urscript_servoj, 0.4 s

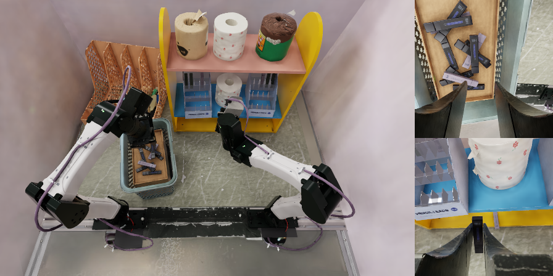R joints 43 78 51 7 39 22, 357 -99 217, 97 5 -25, 1 -99 -15, 12. L joints -31 76 89 -80 -6 -40, 215 173 250, 39 -10 -92, 16 -97 17, 36. Camera -178 -8 951, 51 -3 -86, -1 -100 3
servoj([0.7589, 1.3630, 0.8934, 0.1227, 0.6742, 0.3783]) # right
rq_move(220) # right
servoj([-0.5432, 1.3235, 1.5467, -1.3940, -0.1080, -0.7061]) # left
rq_move(155) # left

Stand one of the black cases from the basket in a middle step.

servoj([0.8488, 1.5696, 1.0155, 0.7226, 0.7065, 0.0081]) # right
rq_move(255) # right
rq_move(157) # left
